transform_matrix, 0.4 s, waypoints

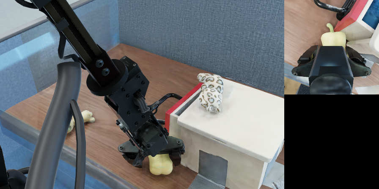R 239 -48 26, 46 7 -89, 53 -82 21, 56. Camera -100 -286 449, 64 51 -58, 62 -78 0
matrix: 0.717 0.526 0.458 0.239 0.562 -0.824 0.066 -0.048 0.412 0.211 -0.886 0.026; gripper: 0.056

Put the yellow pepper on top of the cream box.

matrix: 0.719 0.518 0.464 0.243 0.555 -0.830 0.066 -0.048 0.419 0.209 -0.883 0.024; gripper: 0.000
